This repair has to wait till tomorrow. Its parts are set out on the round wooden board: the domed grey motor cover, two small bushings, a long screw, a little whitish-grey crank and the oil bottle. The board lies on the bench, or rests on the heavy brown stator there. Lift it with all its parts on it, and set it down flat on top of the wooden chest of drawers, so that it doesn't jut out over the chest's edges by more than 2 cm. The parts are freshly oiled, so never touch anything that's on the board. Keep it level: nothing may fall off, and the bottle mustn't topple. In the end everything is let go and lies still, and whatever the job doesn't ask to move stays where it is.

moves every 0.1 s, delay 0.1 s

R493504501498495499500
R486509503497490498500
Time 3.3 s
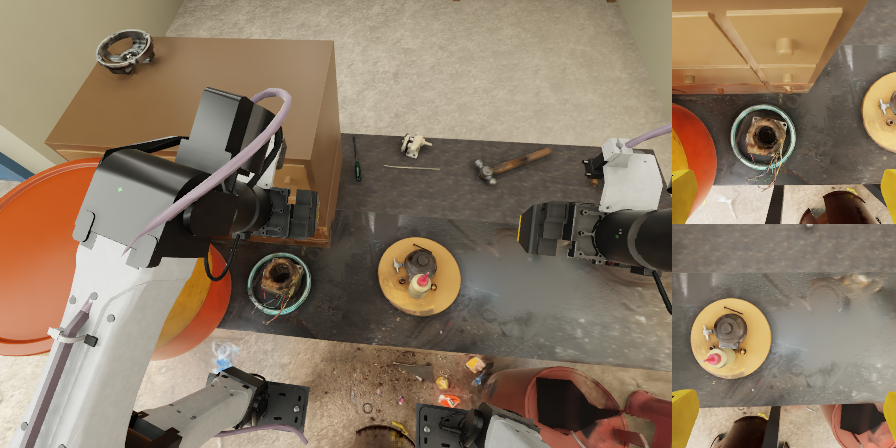C563 R575605296506588546599500486094 L471606309505588547599501487094

R477514505495483496500
R471517506494479495500
R470518507494476494500
R470519508494476493500
R470518509495475493500
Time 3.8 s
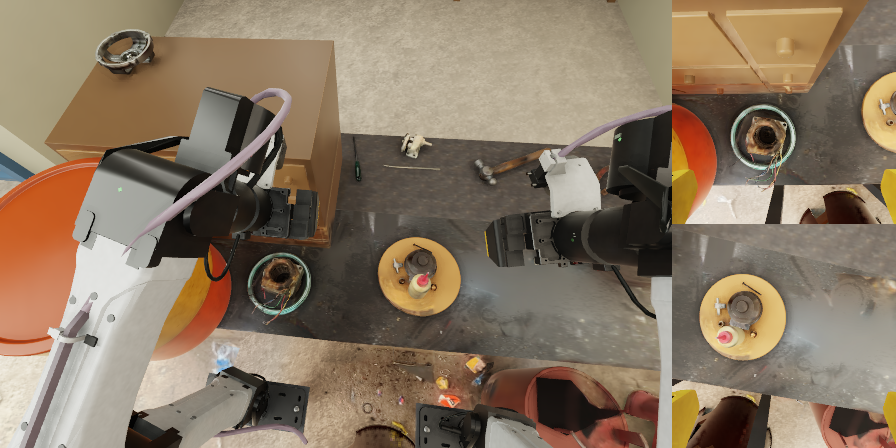C563 R564612297499592539599497511094 L471606309505588547599501487094

R470518509496475493500
R470518509496475493500
R470519509496475492500
R470520509496475492495
R470521508496475492495
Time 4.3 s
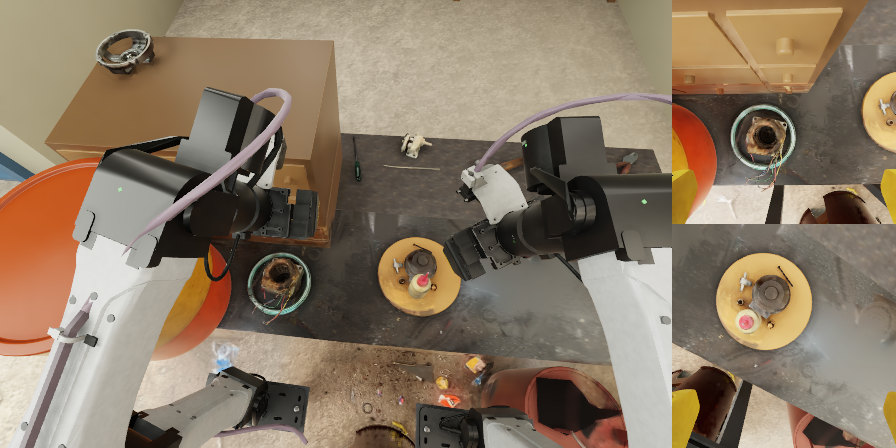C563 R551620300494595530589491544093 L471606309505588547599501487094

R470522508496475492500
R470523508496475492500
R470524508496475492500
R469525508496475492500
R469527508496475492500
